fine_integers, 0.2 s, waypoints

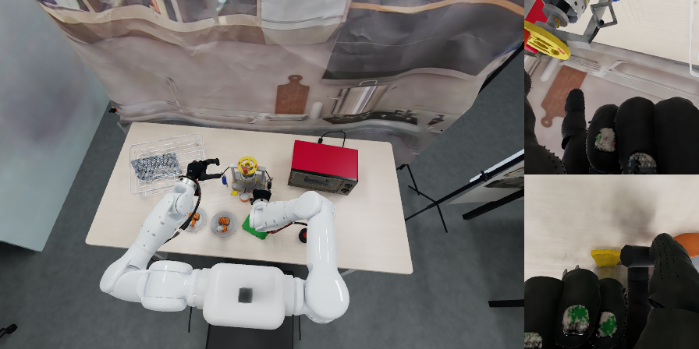R 470 30 30, 8 61 -79, -88 41 23, 12, tips 2 -144 189, 6 -165 183, -4 -127 90, 6 -125 86, 10 -127 69. L 490 184 292, 21 -79 -57, 96 26 -1, 39, tips -33 134 191, -26 178 185, -11 134 94, -1 132 79, 10 126 67. Camera -47 -36 1305, 46 2 -89, 7 -100 1
46951,3027,2959,-13322,22775,7177,1225,210,-14386,18861,623,-16490,18259,-390,-12699,9014,638,-12528,8577,1027,-12654,6911,48951,18420,29249,13794,18119,-7287,3870,-3295,13367,19112,-2586,17809,18498,-1098,13397,9446,-141,13191,7950,986,12574,6710

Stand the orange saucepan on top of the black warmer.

46949,3011,2953,-13315,22777,7180,0,187,-14363,18876,611,-16516,18276,-391,-12699,9013,635,-12529,8573,1038,-12647,6923,48661,19495,29533,13814,18092,-7221,4131,-3229,13422,19103,-2532,17738,18472,-1098,13397,9445,-147,13194,7943,986,12574,6710
